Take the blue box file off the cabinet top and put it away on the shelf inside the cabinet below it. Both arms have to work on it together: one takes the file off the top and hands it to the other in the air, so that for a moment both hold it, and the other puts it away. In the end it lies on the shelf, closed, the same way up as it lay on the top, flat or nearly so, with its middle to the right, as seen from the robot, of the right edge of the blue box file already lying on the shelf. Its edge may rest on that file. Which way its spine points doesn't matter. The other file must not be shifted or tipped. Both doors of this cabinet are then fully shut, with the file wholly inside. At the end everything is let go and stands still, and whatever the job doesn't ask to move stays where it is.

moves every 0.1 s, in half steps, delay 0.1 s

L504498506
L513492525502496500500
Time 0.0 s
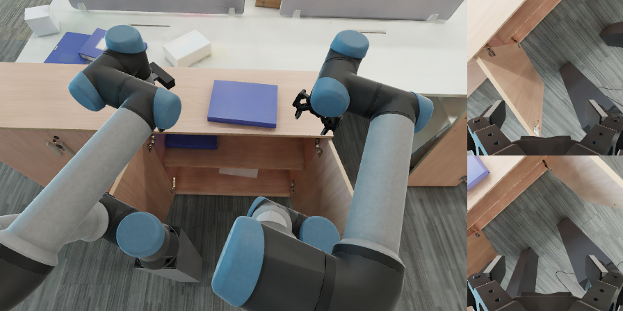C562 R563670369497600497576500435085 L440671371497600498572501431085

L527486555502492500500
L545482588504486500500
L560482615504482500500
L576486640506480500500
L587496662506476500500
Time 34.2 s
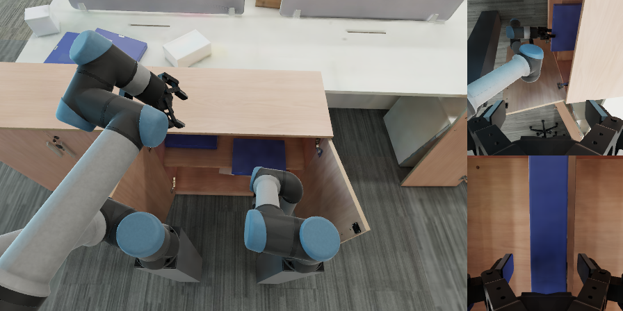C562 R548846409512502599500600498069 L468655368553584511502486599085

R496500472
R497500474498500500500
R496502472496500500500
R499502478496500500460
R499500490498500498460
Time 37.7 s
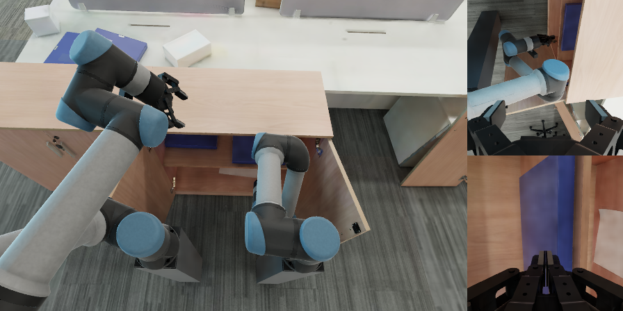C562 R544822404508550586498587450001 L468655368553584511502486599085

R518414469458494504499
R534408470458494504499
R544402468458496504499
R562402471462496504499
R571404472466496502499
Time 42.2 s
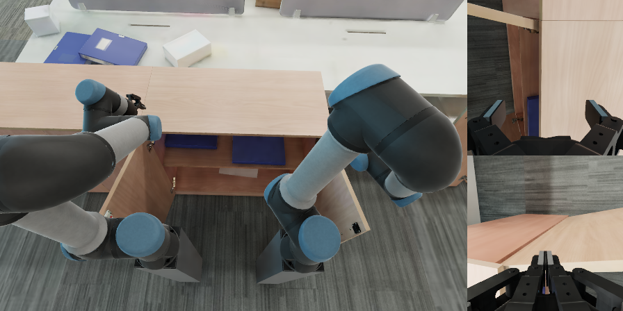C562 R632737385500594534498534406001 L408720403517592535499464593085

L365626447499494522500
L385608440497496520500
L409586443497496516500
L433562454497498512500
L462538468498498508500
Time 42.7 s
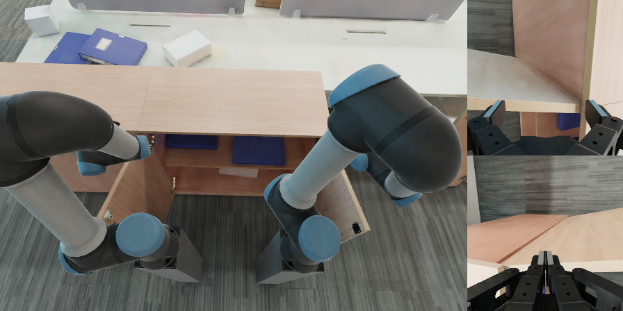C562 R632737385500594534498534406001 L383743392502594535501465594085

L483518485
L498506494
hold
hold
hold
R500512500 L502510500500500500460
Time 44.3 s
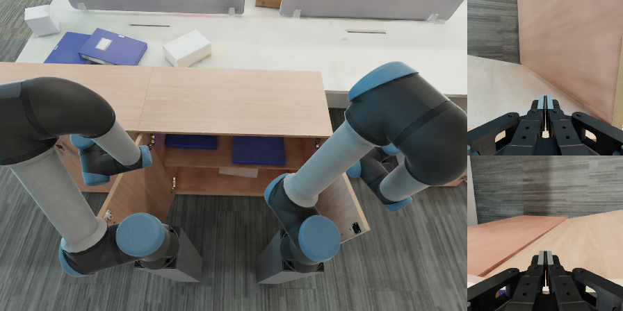C562 R632750385501594534498534406001 L381754390500594534501466594001

R490538497 L508522500
R486536497 L508520498
R482536495 L508518498
R482528495 L506512498
R482516495 L510506497
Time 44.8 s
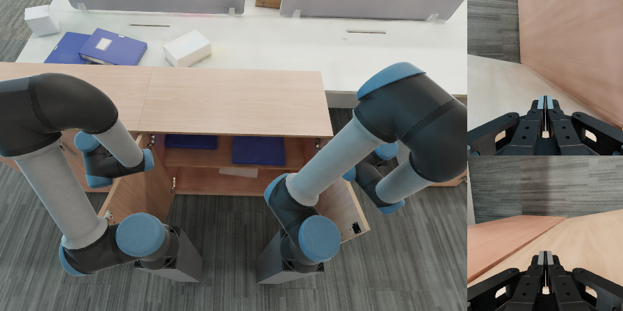C562 R631757385501594534498534406001 L383758389501594534501466594001

R478508495 L514502497
R476506493 L518502495
R478504493 L518500495
R478504493 L518500493
R478502493 L516500495
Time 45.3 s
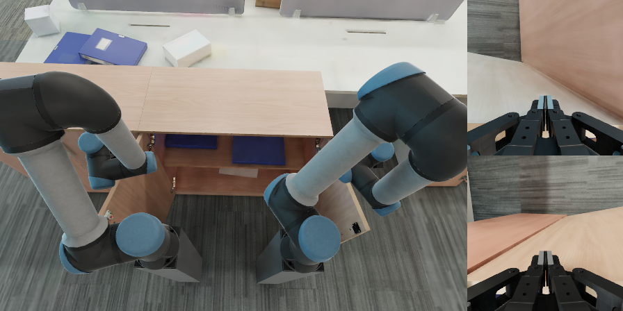C562 R627758384501594534498534406001 L386758388500594534501466594001

R475502491 L518500495
R473502491 L520500495
R470504492 L526500493
R468504492 L528498492
R464502492 L532498494
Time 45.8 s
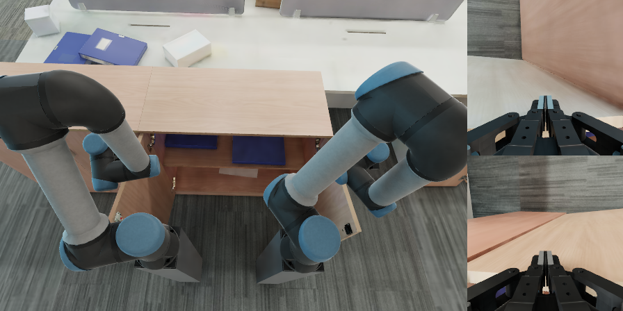C562 R623758383501594534498534406001 L391758387500594534501466594001

R460502492 L532498496
R470502496 L522498499
R472504496 L522498499
R468504498 L526498499
R460502498 L534500500
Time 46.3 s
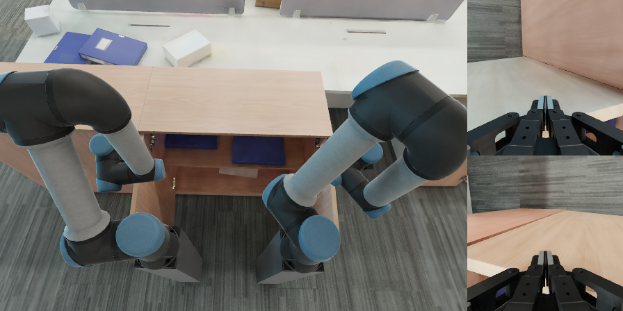C562 R617758382501594534498534406001 L397758386501594534501466594001

R464502498 L530500500
R464504500 L530500502
R464504500 L530498502
R460504502 L532500504
R462504502 L530500504
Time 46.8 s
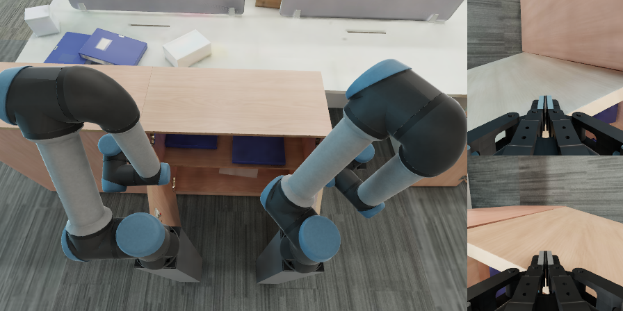C562 R610758383501594534498534406001 L403758386500594534501466594001

R462504504 L530500506
R462504506 L530500508
R462504506 L533500510
R464504506 L529500508
R464504506 L529500510
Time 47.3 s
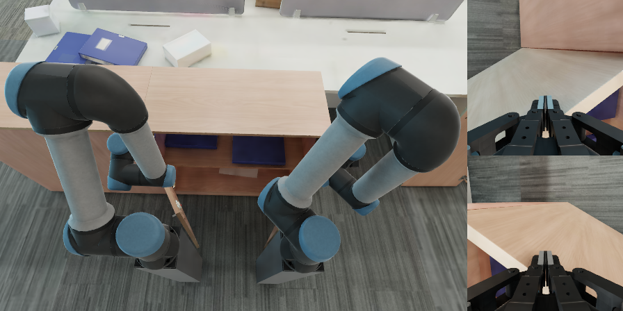C562 R603758385501594534498534406001 L410758388500594534501466594001

R464504510 L529500512
R462506510 L531500514
R466506510 L527500515
R469506512 L525498517
R471504516 L527498521
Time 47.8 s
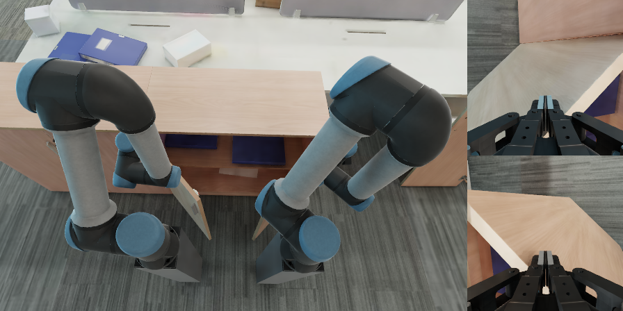C562 R597758388501594534498534406001 L416758391500594534501466594001

R469504518 L527498523
R473504516 L525498521
R473504517 L523498523
R475504519 L523498525
R475504521 L526498529
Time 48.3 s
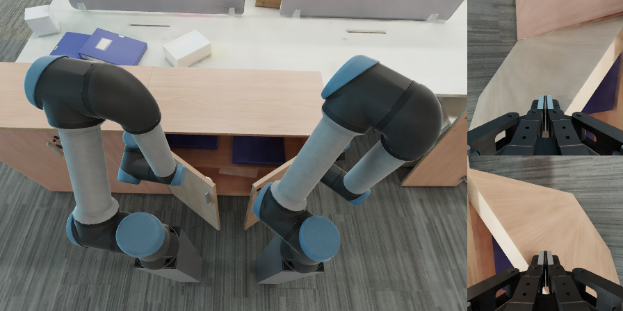C562 R592758393501594534498534406001 L421758395500594534501466594001

R477504519 L523498525
R479504521 L521498527
R479504523 L519498527
R479504525 L520498531
R481504523 L517500527
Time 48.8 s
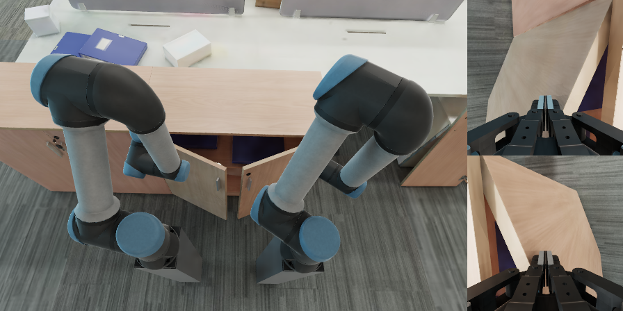C562 R588758398501594534498534406001 L426758401500594534501466594001

R483504523 L516500529
R483504525 L516500529
R483504527 L516500533
R485504525 L514500529
R490482505 L509478510
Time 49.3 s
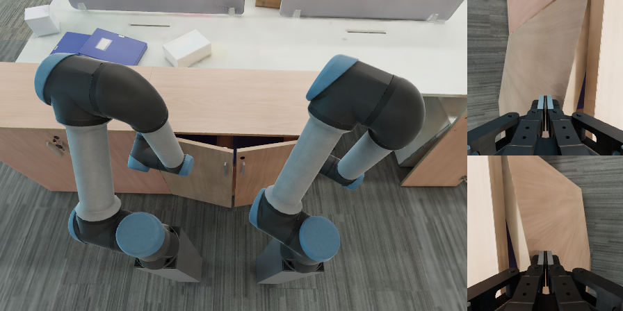C562 R585758405501594534498534406001 L429758407501594534501466594001

R493458488 L504454492
R496426472500500500540 L503422476500500500540
R496412468500500500540 L500408472500500500540
R496400462500500500540 L502396468502500500540
R496400462500500500540 L500396468502500500540
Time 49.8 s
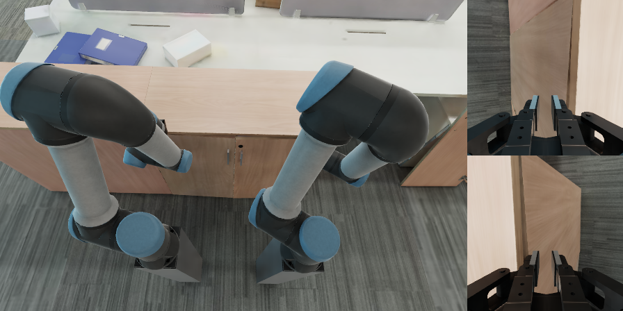C562 R584742400501594534498534406028 L429742402500594534501466594027

R496410466500500500540 L500406470500500500540
R498422470500500500540 L501418474500500500540
R497448478500500500531 L501444482500500500535
R499464484500500500519 L501460488502502500523
R498488492498500500506 L502482494500502500512
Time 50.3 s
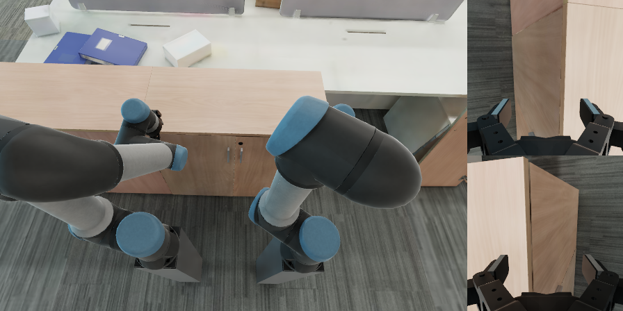C562 R584725394501594535498535406084 L429726397500594534501466594085

R498496494 L502490500
hold
hold
hold
hold
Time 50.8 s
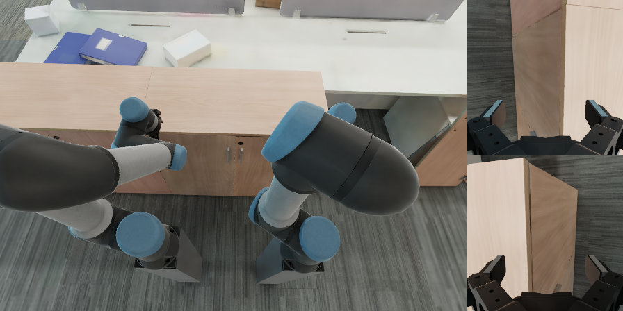C562 R584724394501594534498534406085 L429725397500594534502466594085

hold
hold
hold
hold
hold
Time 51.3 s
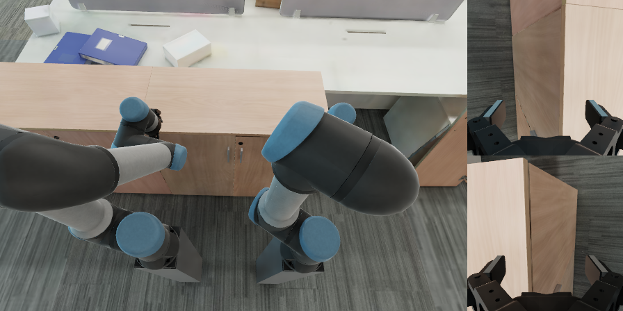C562 R584724394501594534498534406085 L429725397501594534502466594085

hold
hold
hold
hold
hold
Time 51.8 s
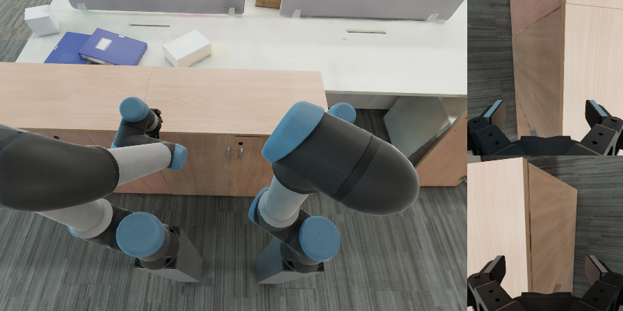C562 R584724394501594534498534406085 L429725397501594534502466594085

done
